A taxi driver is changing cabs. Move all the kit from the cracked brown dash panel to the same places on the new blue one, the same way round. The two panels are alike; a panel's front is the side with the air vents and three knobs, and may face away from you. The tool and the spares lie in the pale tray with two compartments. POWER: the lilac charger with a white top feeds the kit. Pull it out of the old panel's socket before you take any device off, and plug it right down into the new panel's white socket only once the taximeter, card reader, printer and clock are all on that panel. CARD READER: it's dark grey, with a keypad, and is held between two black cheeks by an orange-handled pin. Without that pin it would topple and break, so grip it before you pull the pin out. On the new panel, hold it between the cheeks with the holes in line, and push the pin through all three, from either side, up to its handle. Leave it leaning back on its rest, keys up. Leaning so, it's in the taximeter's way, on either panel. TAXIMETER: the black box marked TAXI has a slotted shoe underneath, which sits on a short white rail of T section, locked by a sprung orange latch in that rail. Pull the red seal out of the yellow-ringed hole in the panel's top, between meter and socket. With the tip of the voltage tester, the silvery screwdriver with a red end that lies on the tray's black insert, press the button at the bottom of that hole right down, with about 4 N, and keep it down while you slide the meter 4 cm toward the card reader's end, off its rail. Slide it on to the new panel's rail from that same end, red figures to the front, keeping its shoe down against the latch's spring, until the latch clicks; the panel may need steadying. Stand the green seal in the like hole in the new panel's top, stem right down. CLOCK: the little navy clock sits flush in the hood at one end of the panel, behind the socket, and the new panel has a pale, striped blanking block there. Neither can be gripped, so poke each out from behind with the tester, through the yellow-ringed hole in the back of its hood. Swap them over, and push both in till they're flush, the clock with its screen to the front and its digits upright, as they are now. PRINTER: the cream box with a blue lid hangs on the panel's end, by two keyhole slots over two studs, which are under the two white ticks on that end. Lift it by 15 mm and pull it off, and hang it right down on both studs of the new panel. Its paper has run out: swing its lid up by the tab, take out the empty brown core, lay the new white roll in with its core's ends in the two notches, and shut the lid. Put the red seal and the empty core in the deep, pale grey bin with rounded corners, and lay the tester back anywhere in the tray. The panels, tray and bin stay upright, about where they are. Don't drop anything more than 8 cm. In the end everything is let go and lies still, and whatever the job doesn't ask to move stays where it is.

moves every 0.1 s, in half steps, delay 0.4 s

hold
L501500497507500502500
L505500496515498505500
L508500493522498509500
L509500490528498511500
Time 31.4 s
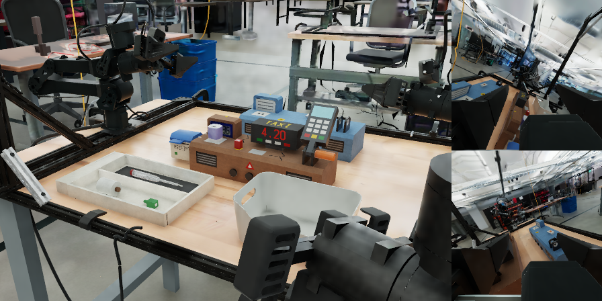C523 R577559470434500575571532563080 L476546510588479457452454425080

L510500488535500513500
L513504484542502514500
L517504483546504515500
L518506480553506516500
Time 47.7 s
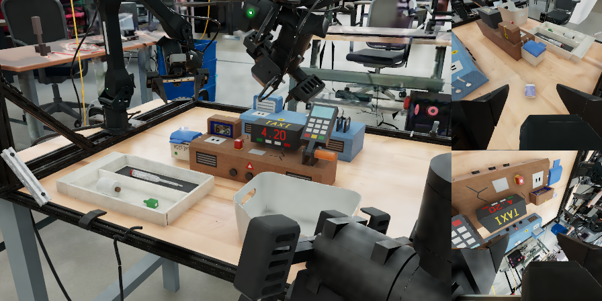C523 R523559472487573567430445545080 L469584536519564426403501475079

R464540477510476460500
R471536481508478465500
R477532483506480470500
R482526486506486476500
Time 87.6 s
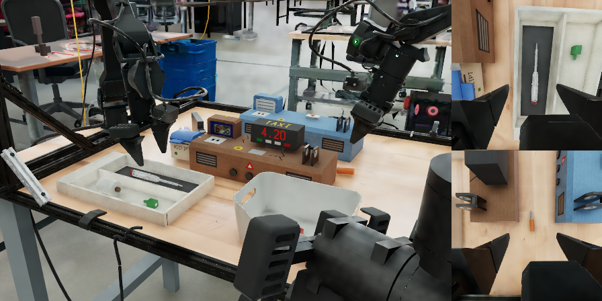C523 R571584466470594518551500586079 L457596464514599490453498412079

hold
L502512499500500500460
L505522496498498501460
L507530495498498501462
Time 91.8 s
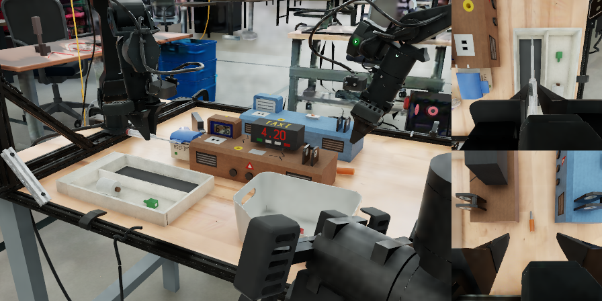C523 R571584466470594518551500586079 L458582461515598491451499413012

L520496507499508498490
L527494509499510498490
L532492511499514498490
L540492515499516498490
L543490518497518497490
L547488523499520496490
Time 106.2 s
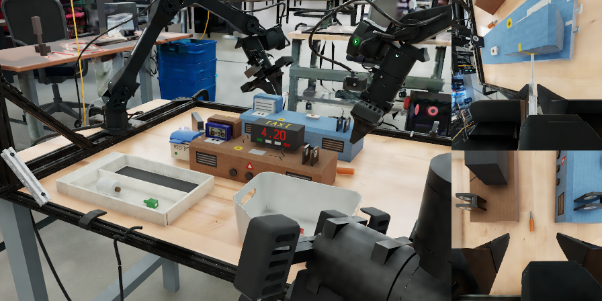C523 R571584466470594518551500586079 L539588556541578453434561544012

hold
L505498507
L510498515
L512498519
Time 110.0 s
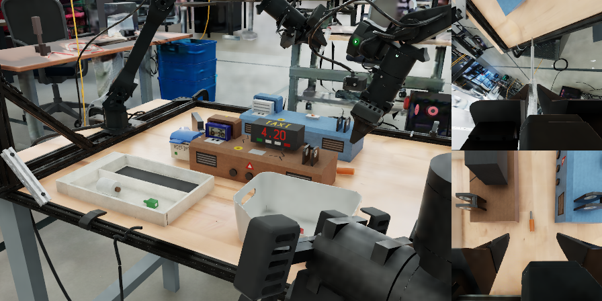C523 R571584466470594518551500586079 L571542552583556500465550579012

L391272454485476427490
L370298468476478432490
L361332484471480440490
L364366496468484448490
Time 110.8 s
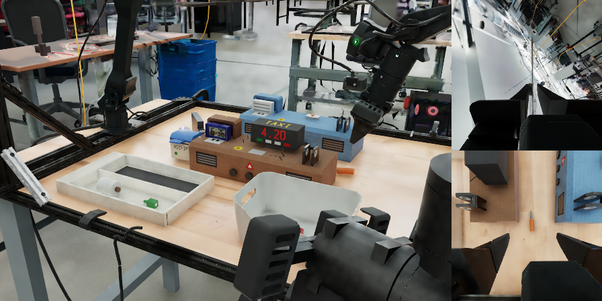C523 R571584466470594518551500586079 L543452531586466537498571570012

L482490503493500494490
L494496502
hold
hold
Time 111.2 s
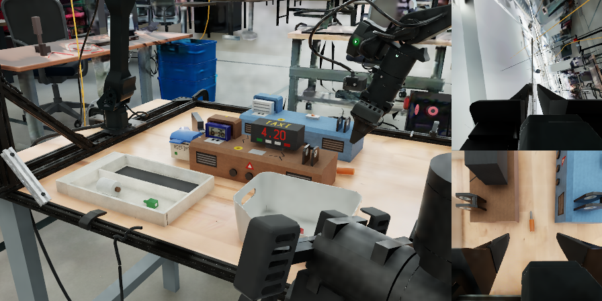C523 R571584466470594518551500586079 L525438532576457549510582557011

hold
L508510493501500504490
L528536472502502512490
L552572444504506522490
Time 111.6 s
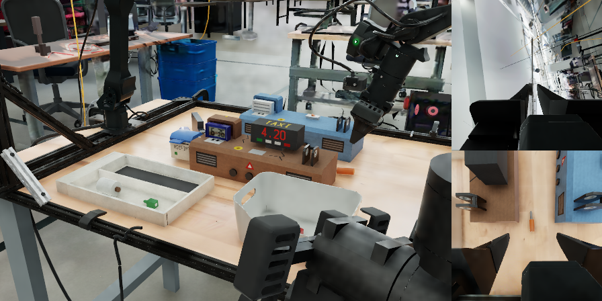C523 R571584466470594518551500586079 L523437532575456550512582555011

L569612416508508531490
L575648393511510541490
L567680372518510547490
L549706358524512551490
L524724354529512553490
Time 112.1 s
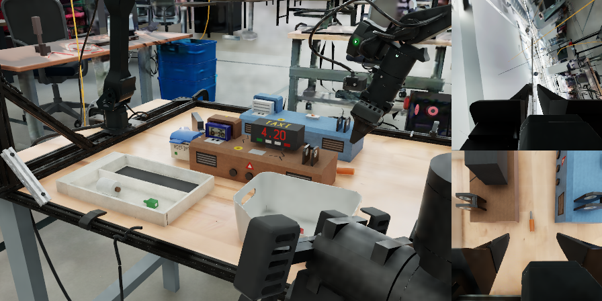C523 R571584466470594518551500586079 L530447525580463547505582557011

L494734359535512553490
L463736375540510549490
L438730393543510546490
L419716415545510541490
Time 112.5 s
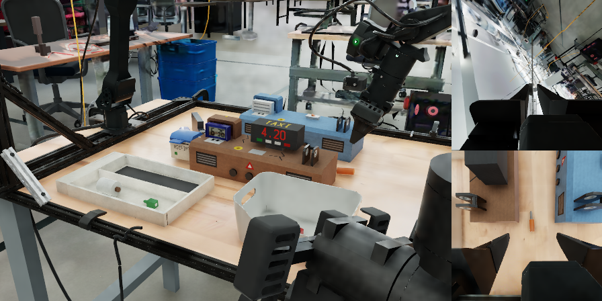C523 R571584466470594518551500586079 L540484498592486536484571568011

L409692440547510534490
L407668464547510527490
L413636486542510520490
L425604499534508515490
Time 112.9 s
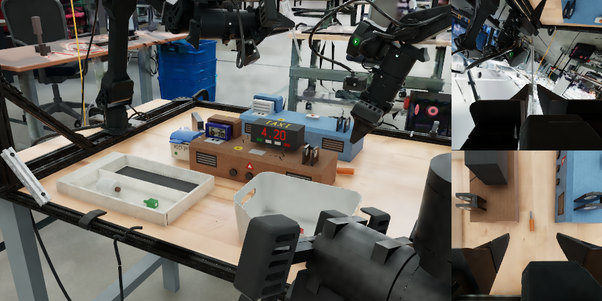C523 R571584466470594518551500586079 L531531474595509528471541586011

L444572504525506510490
L467540504515504505490
L488516502507502502490
hold
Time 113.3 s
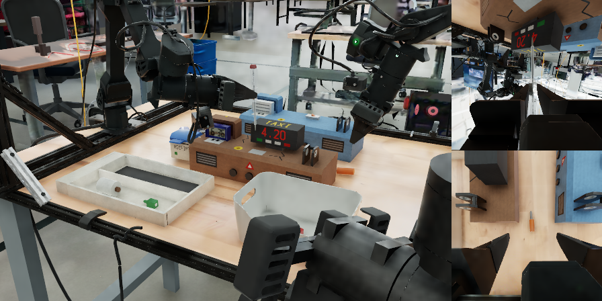C523 R571584466470594518551500586079 L513562468595518525473508596011

hold
hold
hold
hold
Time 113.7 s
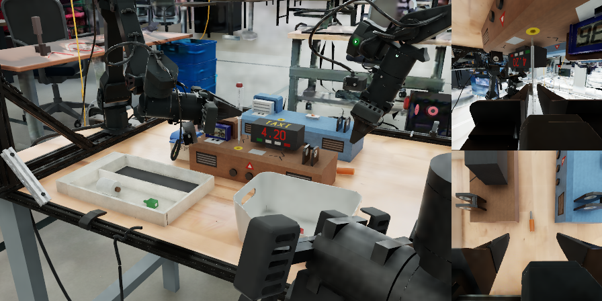C523 R571584466470594518551500586079 L507569468595519525475498597011

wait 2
R485492506501500502500
R444472515504500505500
R390446525511500511500
R351436520512500515500
R338436506509500518500
R354450493506500517500
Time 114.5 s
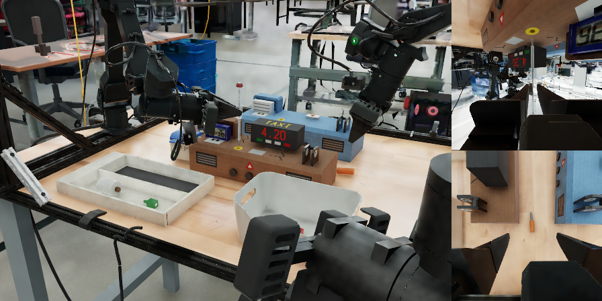C523 R568583467469593518550500586079 L507570469595519525475498597011

R402468490505500513500
R459488494
R493498498
hold
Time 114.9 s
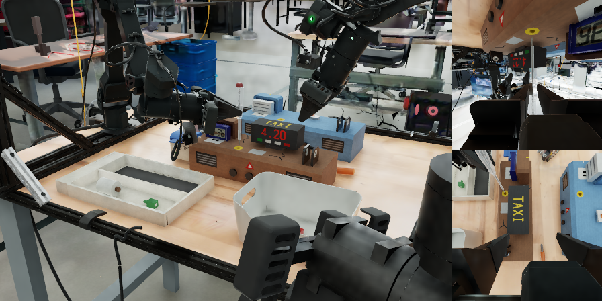C523 R540572470460588524550499586079 L507570469595519525475498597011

hold
hold
hold
R498512501499500498487 L499502498
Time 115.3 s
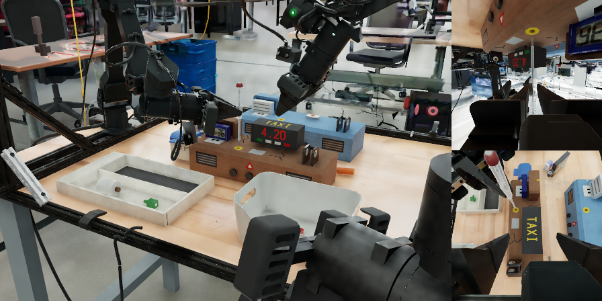C523 R531570469457586526550499586079 L507570469595519525475498597011

R498524501499500498487 L497502499497498499490
R498530501498500501492
R500530500 L497502499
R500526500
R494522502 L500504500
R491520505 L501506502
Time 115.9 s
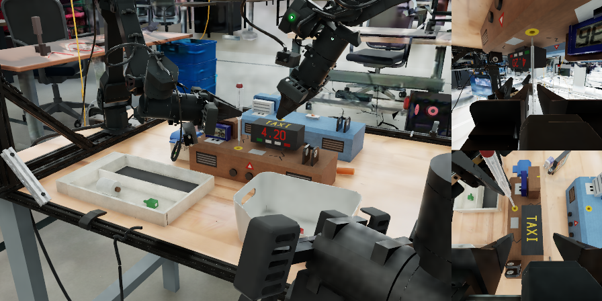C523 R531573469458587526551499586068 L507570469595518525475498597011

R489520506 L501504502
R491518505 L500504500
R491516504 L500504500
R493514503 L500504500
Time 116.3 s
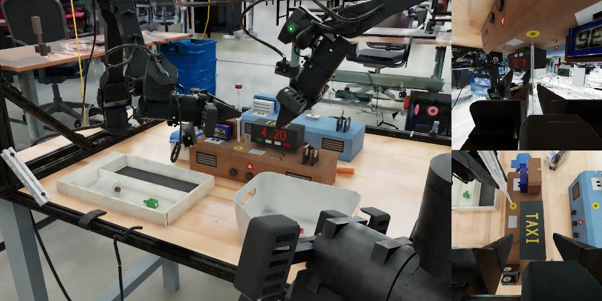C523 R530577469457587526551500586067 L506570468595518525474499597011

R493514503 L500502500
R493512503 L500504500
R494510502
R495508504
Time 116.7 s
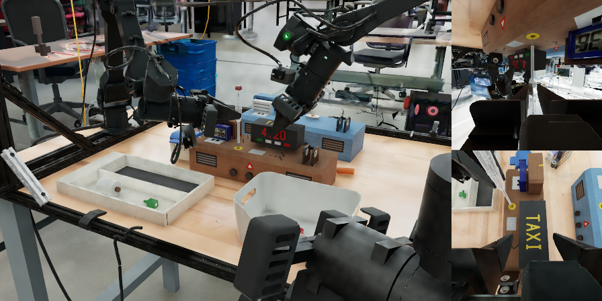C523 R528581470457587526551500586067 L506571468595518525474499597011

R496508501
R496506501 L500504500
R498506501 L500508500
R498506501 L500510500
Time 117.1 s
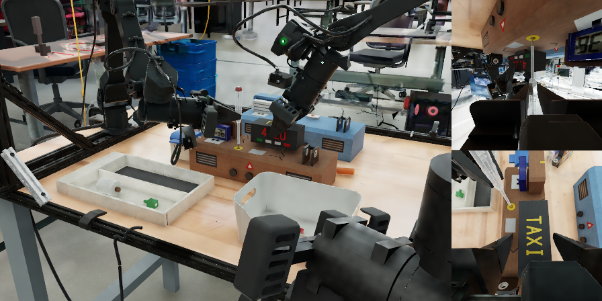C523 R527583471457587526551500586067 L506572468595518525474499597011

R496506501 L500508500
R498504501499500498460 L500504500
R498500501500500500460
R500498500500500500460
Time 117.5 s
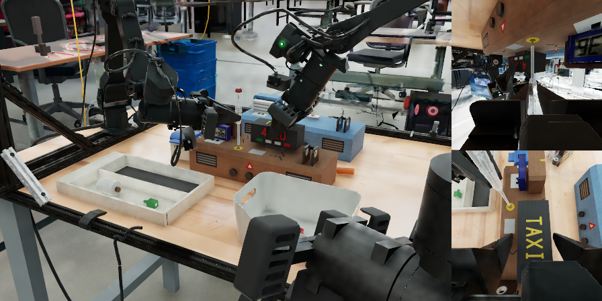C523 R527584471457587526551500586067 L506573469595518525474499597011

R500500500500500500460
R500500500500500500460
R500500500500500500460
L499504498
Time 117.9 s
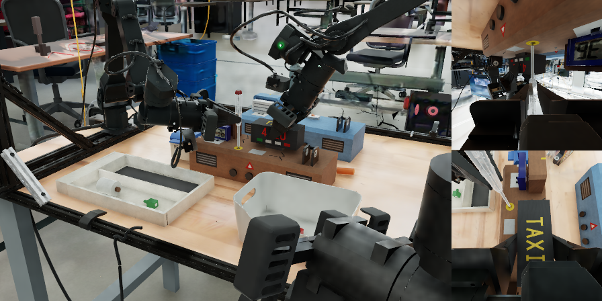C523 R526585471458587525551500586046 L506573469595518525474499597011

L499506498
L500508500
L500506500
L500508500
L500508500
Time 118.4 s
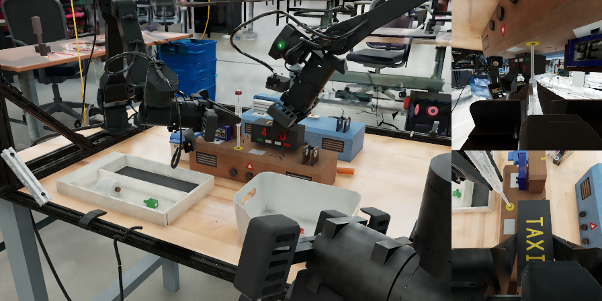C523 R526585471458587525551500586046 L506574468595518526474498597011

L500508500
L500508500
L500506500
L500506500
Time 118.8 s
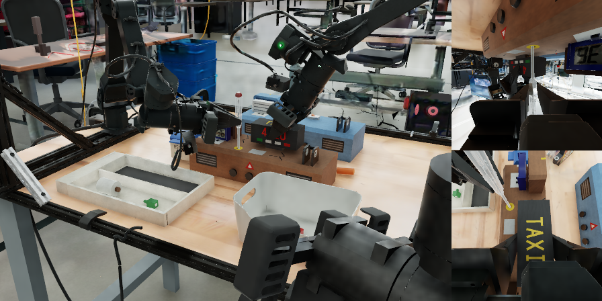C523 R526585471458587525551500586046 L506575468595518526474499597011

hold
hold
hold
R504500499
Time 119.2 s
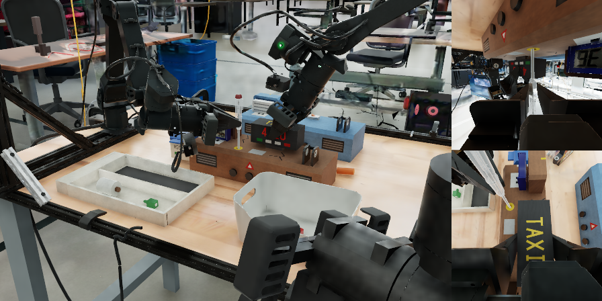C523 R526585471458587525551500586046 L506576468595518526474499597011

R507500495
R509500495
R507500497
R507500495
R507498495
R505500496
hold
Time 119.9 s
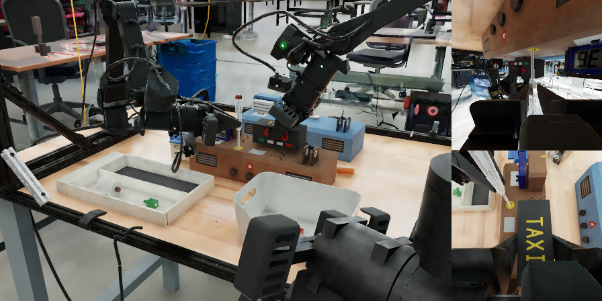C523 R528585471458587525551500586046 L506576468595518526474499597011

hold
hold
hold
hold
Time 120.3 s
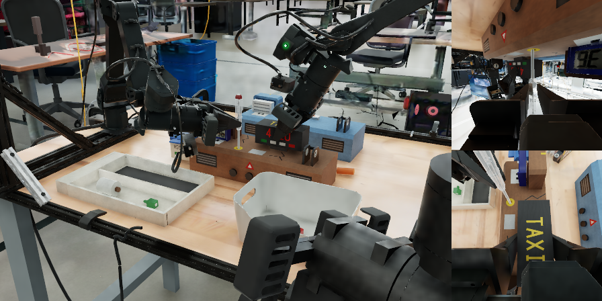C523 R529585470458587525551500586046 L506576468595518526474499597011

R507500497
R512500493
R515500490
R517500489
R517500489
R517502489
R515502490
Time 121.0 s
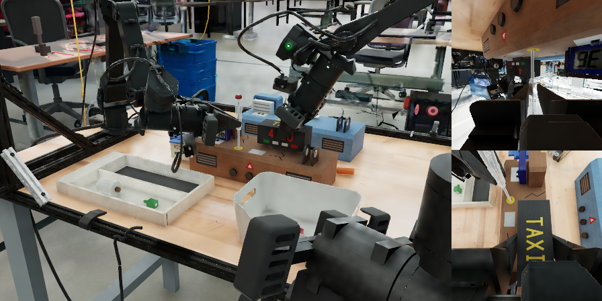C523 R530585469458587525550500586046 L506576468595518526474499597011

R516500492
R511500494
R504500499
hold
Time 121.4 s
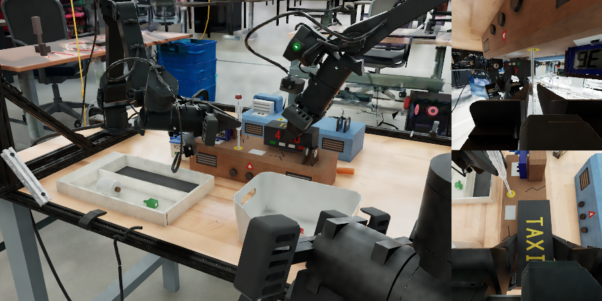C523 R534585467457587525550500586046 L506576468595518526474499597011

R500492500 L500488500
R502486499 L499476503
R500480500 L500468500499498498490
R502480499 L502466499
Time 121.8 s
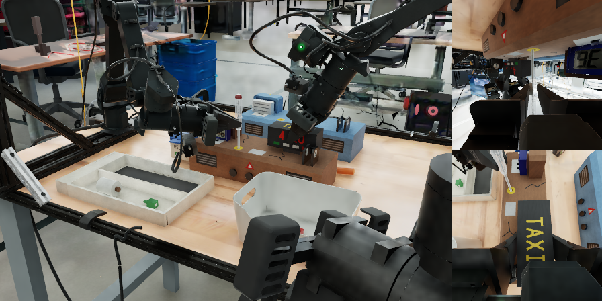C523 R535585466457587525550500586046 L506576468595518526474499597011

R502480499 L500464500
R502484499 L500468500
R500490500 L500482500
L500490500
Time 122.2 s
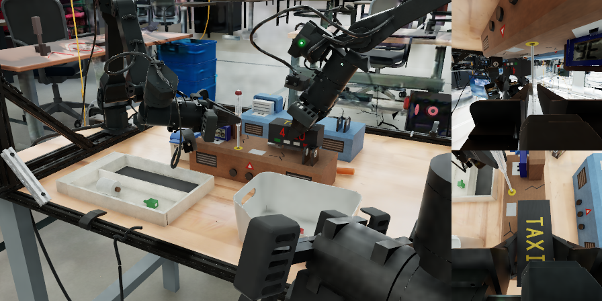C523 R536583466458587525550500586046 L506573468595518526474498597011

L500492500
L502494499
L502494499
L499492498
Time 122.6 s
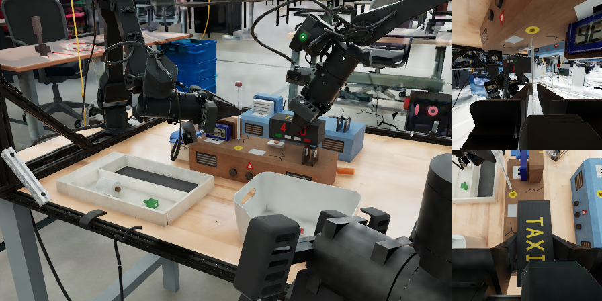C523 R536580465458587525550500586046 L506569468595518526474498597011

L500494500
hold
hold
hold
L492496484501508504490
